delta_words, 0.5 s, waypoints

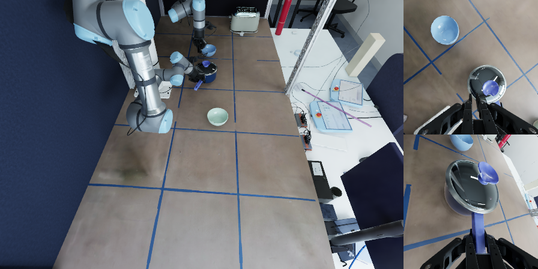R -2 920 1128, 54 81 24, 84 -49 -23, 28. L -22 783 1305, 0 100 -1, 74 0 -67, 14. Camera 987, -1 82 58, 100 1 0

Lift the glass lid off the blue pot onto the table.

R right 0 close 28 L right 49 down 43 near 44 tipaway 0 open 67
